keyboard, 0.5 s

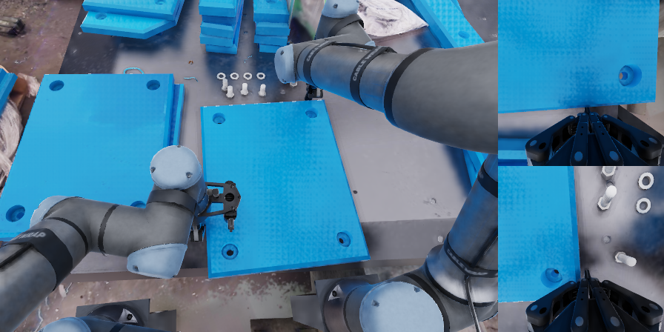R 230 728 584, 0 100 -4, -6 4 100, 0. L -82 718 171, 3 100 -5, 6 -5 -100, 0. Camera 753, 5 91 42, 100 -5 0

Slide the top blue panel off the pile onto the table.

R> d13 x1 L> d13 f1 w21
